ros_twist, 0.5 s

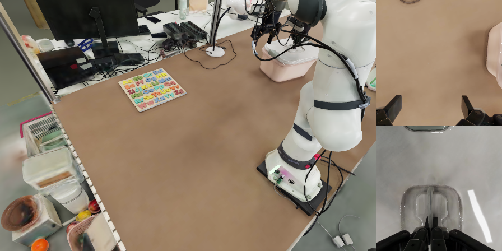R 430 -135 177, 1 -6 -100, 96 -26 3, 5. L 459 208 271, -1 -1 -100, -25 -97 1, 88. Camera -56 1134 766, 48 -44 -76, -62 -78 6

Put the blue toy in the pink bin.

right_twist: {linear: {x: 0.000, y: -0.001, z: -0.017}, angular: {x: 0.00, y: 0.00, z: 0.00}}
right_gripper: {position: 0.000}
left_twist: {linear: {x: 0.001, y: -0.001, z: 0.000}, angular: {x: 0.00, y: 0.00, z: 0.00}}
left_gripper: {position: 0.088}
